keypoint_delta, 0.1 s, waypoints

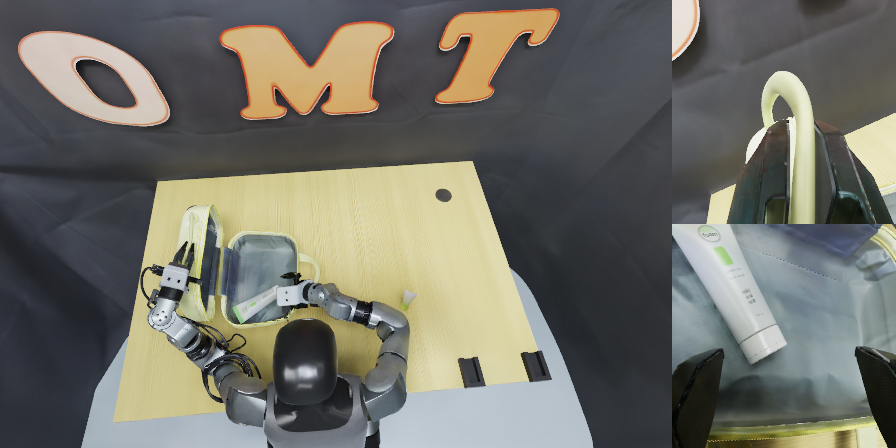R -141 1041 392, -72 61 32, -3 -49 87, 65. L -343 812 411, 19 -9 98, 92 38 -14, 9. Camera 1156, 1 86 51, 100 -1 0

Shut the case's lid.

R526496492486488499498488509 L524498500496504501508504499
